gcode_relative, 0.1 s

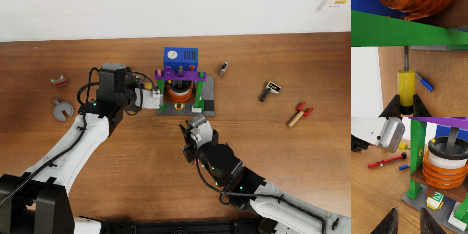R 287 -10 174, 83 49 -28, 51 -86 0, 21. L 435 123 150, 67 -33 -67, -69 5 -72, 14. Camera 70 30 787, 37 -2 -93, -3 -100 1

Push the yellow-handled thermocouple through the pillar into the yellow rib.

T1 G91 G1 X0.0 Y0.0 Z0.0 A0.0 B0.0 C0.0 S20.9
T2 G91 G1 X0.0 Y-2.1 Z-0.2 A0.0 B0.0 C0.0 S0.0
